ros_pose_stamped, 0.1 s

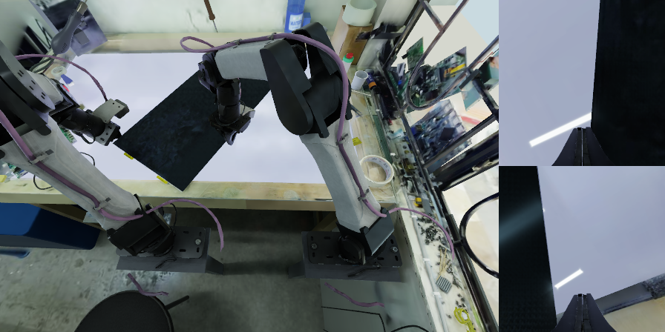R 300 84 15, -20 5 -98, -48 -88 5, 0. L 317 447 14, 39 -2 -92, -45 -88 -17, 0. Camera -82 -2 549, 48 4 -87, 4 -100 -2
right_pose: {position: {x: 0.3005, y: 0.0839, z: 0.0146}, orientation: {x: 0.963, y: -0.249, z: -0.105, w: 0.001}}
right_gripper: {position: 0.0000}
left_pose: {position: {x: 0.3166, y: 0.4469, z: 0.0145}, orientation: {x: -0.948, y: 0.245, z: -0.198, w: 0.040}}
left_gripper: {position: 0.0000}

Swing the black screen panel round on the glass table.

right_pose: {position: {x: 0.3063, y: 0.0813, z: 0.0038}, orientation: {x: 0.963, y: -0.248, z: -0.107, w: 0.004}}
left_pose: {position: {x: 0.2986, y: 0.4336, z: 0.0018}, orientation: {x: -0.957, y: 0.238, z: -0.166, w: 0.012}}
